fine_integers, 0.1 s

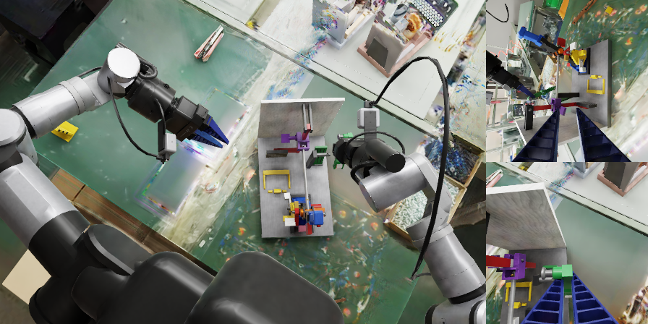R 531 -26 212, 48 39 -78, 56 -83 -7, 12. L 346 227 255, 5 -87 -49, -38 43 -82, 25. Camera 118 25 1130, 24 15 -96, 53 -85 0
53135,-2622,21223,-26366,-7695,-8845,1176,34607,22676,25549,5429,-25254,14982,2512

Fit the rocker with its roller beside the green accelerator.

54121,-3229,18643,-26491,-8036,-9497,0,34735,23464,25462,6019,-24750,14961,2621
